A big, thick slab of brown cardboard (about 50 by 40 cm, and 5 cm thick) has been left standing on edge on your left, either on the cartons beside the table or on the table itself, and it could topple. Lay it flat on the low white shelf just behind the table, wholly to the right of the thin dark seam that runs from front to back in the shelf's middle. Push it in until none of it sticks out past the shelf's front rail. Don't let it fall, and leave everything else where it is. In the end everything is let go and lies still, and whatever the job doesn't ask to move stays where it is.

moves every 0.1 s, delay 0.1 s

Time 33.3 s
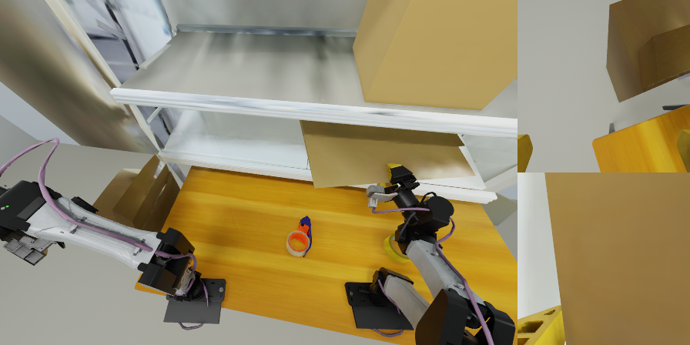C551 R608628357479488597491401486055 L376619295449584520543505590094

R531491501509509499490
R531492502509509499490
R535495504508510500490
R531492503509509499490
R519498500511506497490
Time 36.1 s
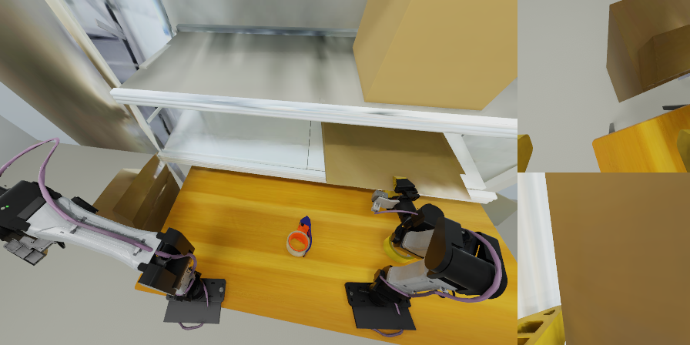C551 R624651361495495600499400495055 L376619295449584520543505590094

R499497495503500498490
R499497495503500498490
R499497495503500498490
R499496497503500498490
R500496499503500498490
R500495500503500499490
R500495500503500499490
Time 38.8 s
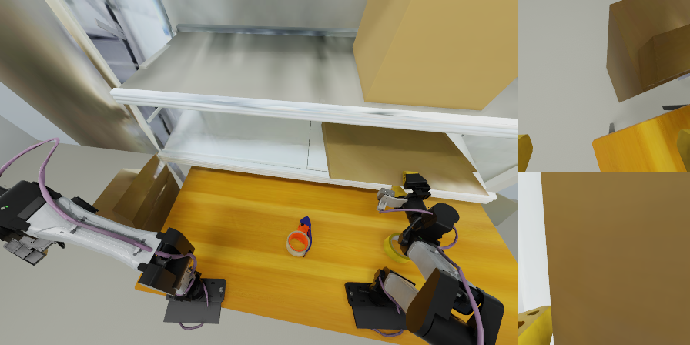C551 R623637354503501600493400501071 L376619295449584520543505590094

R503545482458513513477
R502539478459513512482
R501540481467510511461
R503549483471509511462
R505557486475508510463
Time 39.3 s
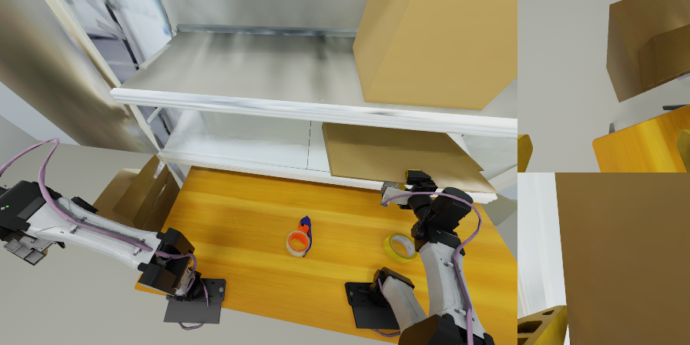C551 R623633351511522597497403522056 L376619295449584520543505590094

R505557487476507510463
R506555488477507509490
R507554495477507509490
R507554501478507509490
R510554512478507509490
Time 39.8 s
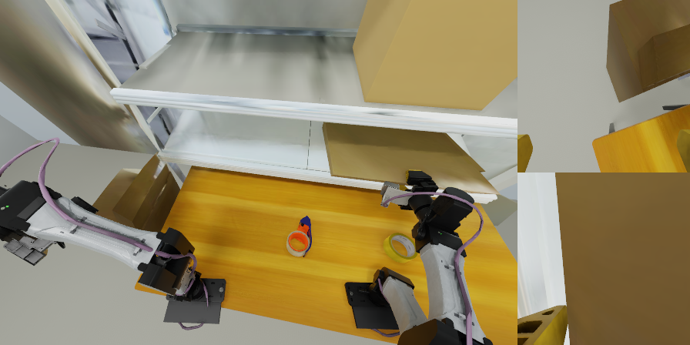C551 R623633352511522597497403523056 L376619295449584520543505590094

R511556521477507509490
R512556528478507509490
R512555531478507509490
R513556531479507509490
R512555529479507508490
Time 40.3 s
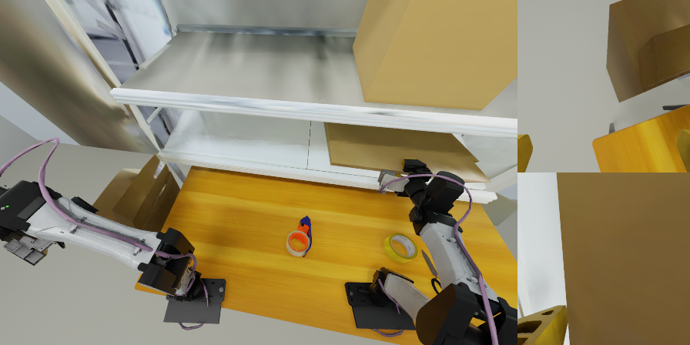C551 R625633367511523597498403523056 L376619295449584520543505590094

R511555517479507508490
R509558512477507508490
R509558508477507508490
R509559510477507508490
R508560507477507508490
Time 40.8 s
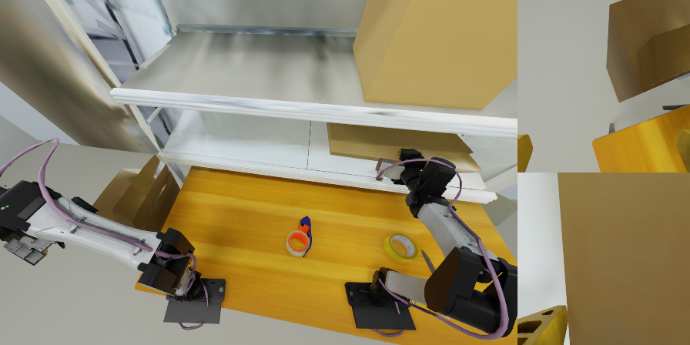C551 R628633377511524597499403524056 L376619295449584520543505590094

R506561502477506508490
R506561500477506508490
R505561499477506508490
R505561501477506508490
R505561501477506508490
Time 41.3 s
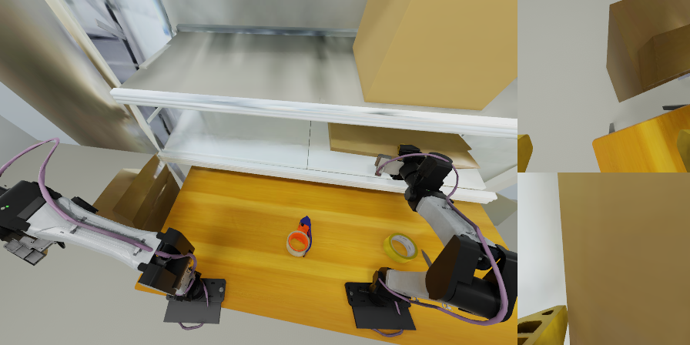C551 R629633381511524597500403524056 L376619295449584520543505590094

R506561501477506508490
R505561499477506507490
R504561496477505507490
R504562493477505507490
R504562492477505507490
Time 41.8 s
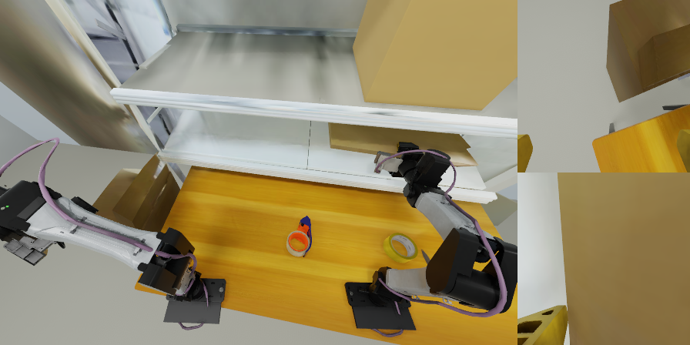C551 R629633383512524596500403524056 L376619295449584520543505590094

R504562492477505507490
R504562492477505507490
R504562493477505507490
R504562492477505507490
R503559491477505507490
R503559490477505507490
R503558490477505507490
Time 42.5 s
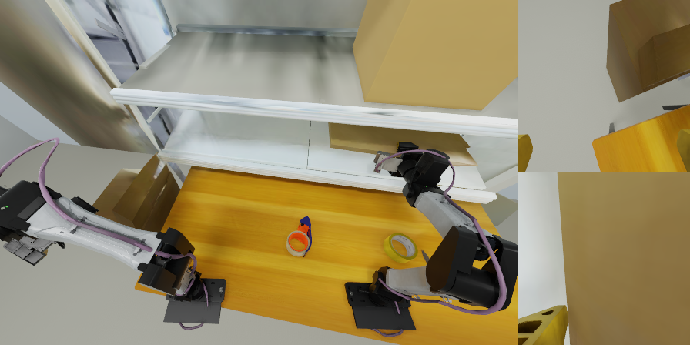C551 R629633384512523597500403523056 L376619295449584520543505590094

R503559490477505507490
R503559490477505507490
R503543494484504505490
R503528498490503504490
R503515501497502502490
R503503504503501500490
R502501507506501500490
R502499508509500499490
R502502509510500500490
R501504510510500500490
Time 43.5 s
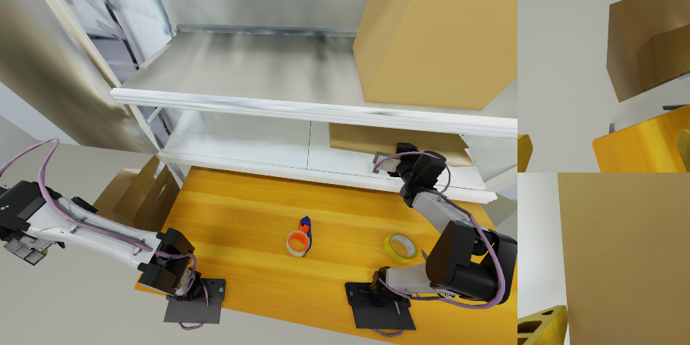C551 R630636386513519597500402520056 L376619295449584520543505590094

R500506510510500500490
R500507510509500501490
R499503507508499501490
R498503506506499502490
R497504505504499503490
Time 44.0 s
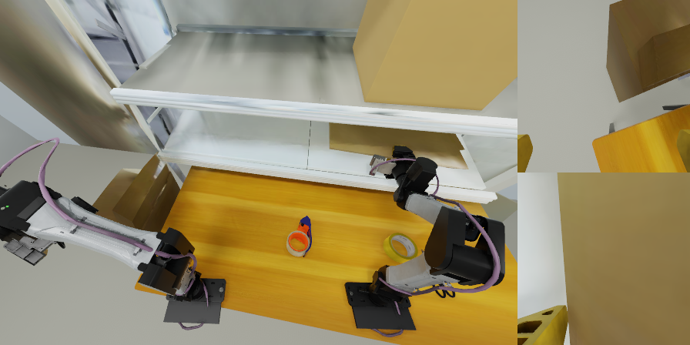C551 R631641389513513598498401514056 L376619295449584520543505590094

R497505505504499503490
R497505504503499503490
R496506503502499503490
R496507503502499504490
R496509503501499504490
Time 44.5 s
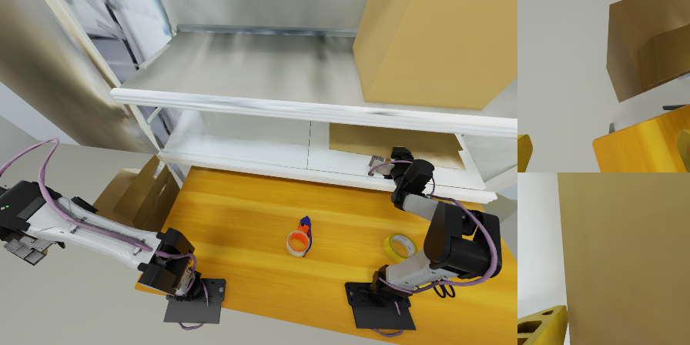C551 R632643390514511598498401511056 L376619295449584520543505590094

R496508503501499504490
R495508502500499504490
R495509502499498504490
R495508501499498504490
R495508501499498504490
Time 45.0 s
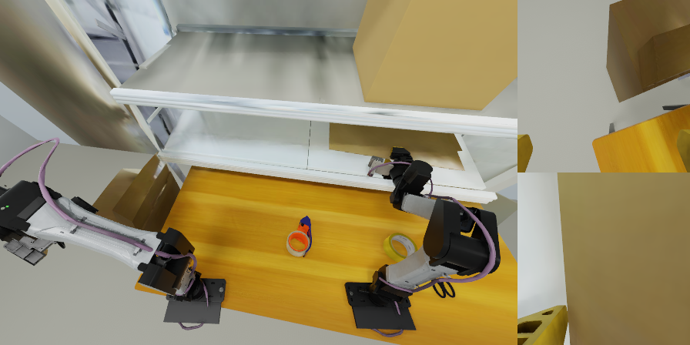C551 R632644390514510599498401510056 L376619295449584520543505590094

R495508501499498504490
R495508501499498504490
R495508501499498504490
R494507501499498504490
R495507501499498504490
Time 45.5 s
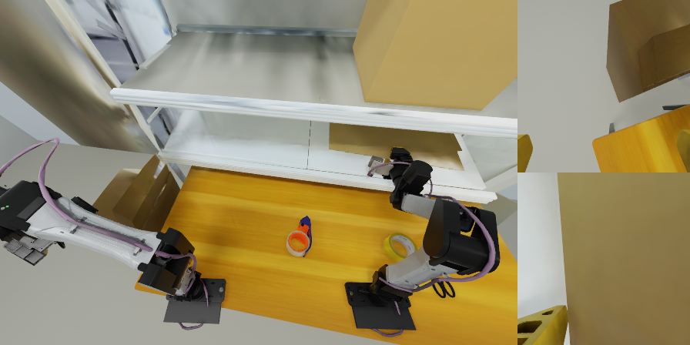C551 R632644391514510599498401510056 L376619295449584520543505590094

R495507501499498505490
R494507501499498505490
R494507501499498504490
R494507501499498504490
R495507501499498504490
R495507500499498504490
R494507501499498504490
R494507501499498504490
R495507500499498504490
R495507501499498504490
R494507501499498504490
R494507501499498504490
R495507500499498504490
R495507500499498504490
R494507501499498504490
R494507500499498504490
R495507500499498504490
R495507500499498504490
R496514499492499506514
R498520498485500507514
R498517500481500508527
R498507501481500506516
R498509501480500506515
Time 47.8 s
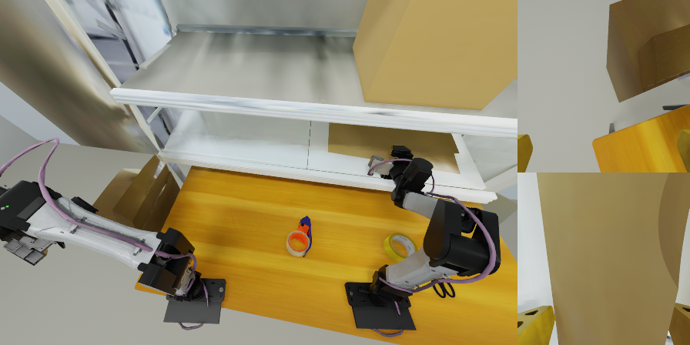C551 R633645392514520597502402519083 L376619295449584520543505590094

R497511501479500505507
R496512500480499504500
R495513499481499504500
R494511499484498503500
R494509500486498502500
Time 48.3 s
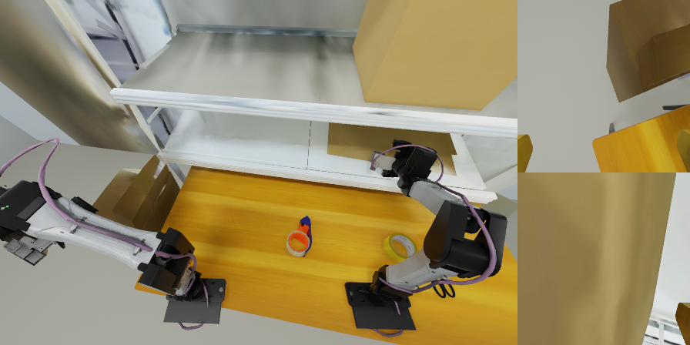C551 R634647393514539591506408538089 L376619295449584520543505590094

R493507498488498502500
R492507495489498502500
R491507487490497502500
R489508481490497503500
R487503471491497503505
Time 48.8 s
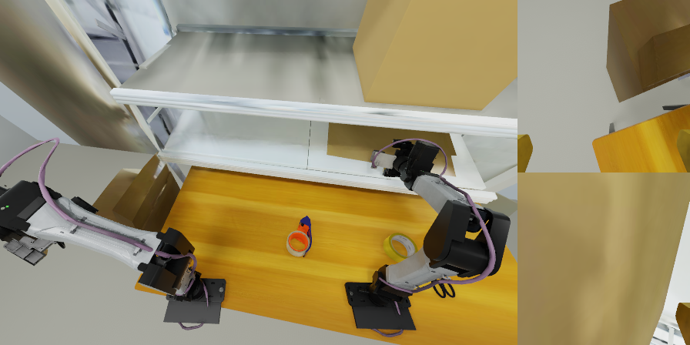C551 R634648392514547587506412546089 L376619295449584520543505590094

R487498466493497503505
R488502470494497503500
R488509472493497504500
R489516474492497504500
R489518473491497505500
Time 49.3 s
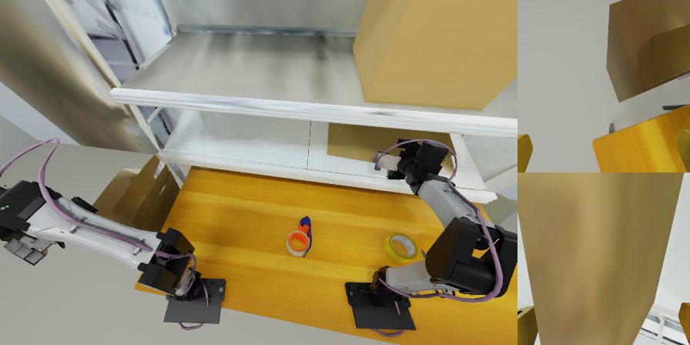C551 R632642384514546588505411546093 L376619295449584520543505590094

R489514475493497504500
R490512480494497504500
R490513483494497504500
R491514484494497504500
R491514483494497504500
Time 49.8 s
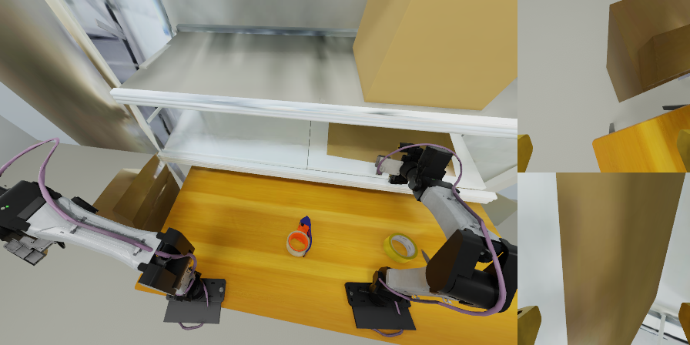C551 R631641379515546588505411546093 L376619295449584520543505590094

R491513482494497504500
R490512483494497504500
R490513486494497505500
R491515489494497505500
R491517490494497505500
